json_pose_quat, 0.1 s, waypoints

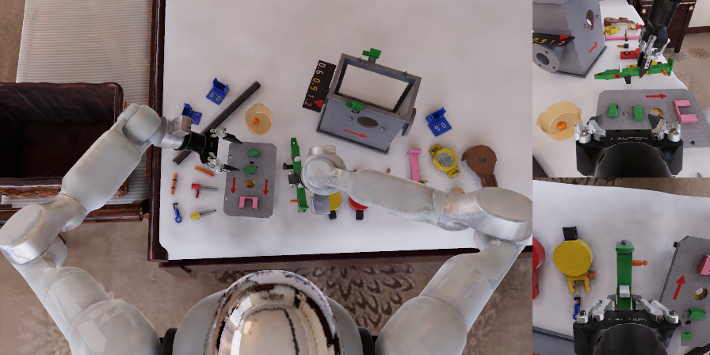R 441 -97 48, 26 10 -96, -10 99 8, 24. L 496 69 86, -4 -77 -64, -100 6 -1, 76. Camera 51 11 1278, 31 -1 -95, 0 -100 1
{"right": {"position": [0.441, -0.097, 0.048], "rotation": [0.132, -0.046, 0.989, 0.046], "gripper": 0.024}, "left": {"position": [0.496, 0.069, 0.086], "rotation": [0.306, 0.619, -0.660, 0.296], "gripper": 0.076}}

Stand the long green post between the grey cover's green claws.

{"right": {"position": [0.438, -0.101, 0.063], "rotation": [0.177, -0.083, 0.976, 0.098], "gripper": 0.000}, "left": {"position": [0.497, 0.069, 0.085], "rotation": [0.305, 0.619, -0.661, 0.296], "gripper": 0.078}}
